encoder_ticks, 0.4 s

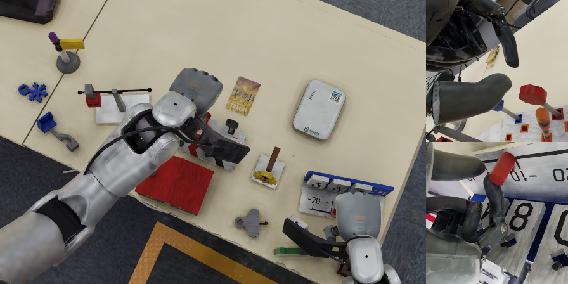R joints -34 -22 64 -67 55 1 16, 439 -157 24, 9 -15 -98, 73 68 -4, 4, tips -32 155 33, -8 153 79, -19 121 31, -40 123 35, -59 115 34. L joints -28 1 -19 -87 -68 -52 26, 476 185 134, 2 18 -98, -100 6 -1, 15, tips 45 -121 82, 40 -144 117, 16 -111 61, -1 -116 67, -23 -112 66. Camera 140 -5 1228, 25 13 -96, 47 -88 0
1659,1801,2776,1291,2677,2057,2226,4,-32,155,33,-8,153,79,-19,121,31,-40,123,35,-59,115,34,1729,2062,1827,1056,1276,1452,2339,15,45,-121,82,40,-144,117,16,-111,61,-1,-116,67,-23,-112,66

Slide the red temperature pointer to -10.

1661,1804,2778,1287,2678,2061,2230,1,-32,155,33,-8,153,80,-19,121,31,-40,123,35,-59,115,34,1729,2062,1827,1056,1276,1452,2339,19,45,-121,82,40,-144,117,16,-111,61,-1,-116,67,-23,-112,66
